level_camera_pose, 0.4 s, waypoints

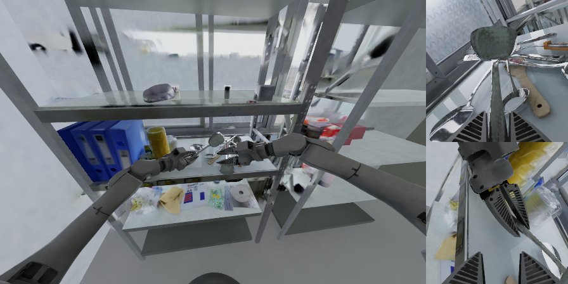R 38 387 501, -78 49 39, 4 -59 81, 41. L -108 450 609, 53 33 78, 63 46 -62, 24. Base. Camera 541, 0 50 87, 100 -1 0
R510597375422549539504441581041 L473612402553533578563546438024 B500500500

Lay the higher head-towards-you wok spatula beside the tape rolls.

R510597375422549539504441581042 L469614406541535584576537447000
